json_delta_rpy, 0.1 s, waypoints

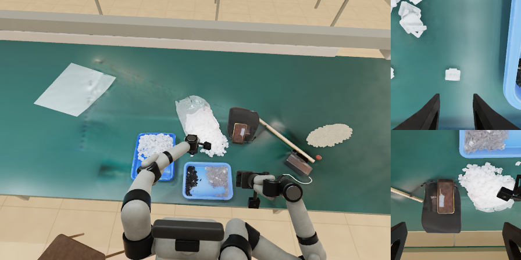R 278 -247 340, 55 2 -83, -2 100 1, 89. L 538 11 62, 1 -1 -100, -100 7 -1, 31. Camera -92 -6 1215, 57 0 -82, 5 -100 3

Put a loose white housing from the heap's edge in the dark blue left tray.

{"left": {"position": {"x": 2.7, "y": -1.8, "z": -3.6}, "rotation": {"roll": -0.1, "pitch": 0.5, "yaw": -0.3}, "grip": 0.33}}
